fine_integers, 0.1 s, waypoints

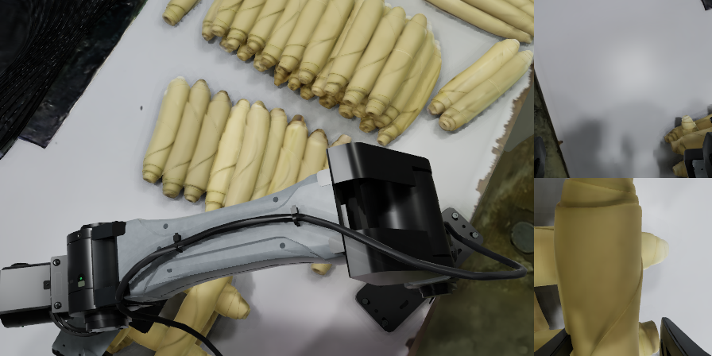R 235 88 88, 17 5 -98, 93 33 18, 50. L 276 277 296, 45 0 -89, 3 -100 2, 98. Camera 61 9 796, 22 -20 -95, -66 -75 0
23459,8767,8825,17423,24705,2205,4962,27562,27665,29570,30454,489,7183,9820

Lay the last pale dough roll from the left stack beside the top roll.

22729,7981,12209,17473,24850,1981,5068,27563,27671,29583,30453,491,7191,9820
